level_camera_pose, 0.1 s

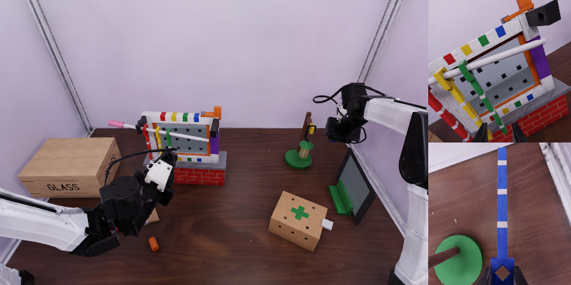R 417 548 681, 6 85 52, 96 9 -26, 22. L -128 453 455, 30 3 95, 85 43 -28, 24. Camera 663, -1 64 77, 100 1 0
R604637420506585552596509474022 L468613364530503595585543472024

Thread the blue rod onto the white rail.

R599631413500585552597513480000 L470612360538504592578553466025
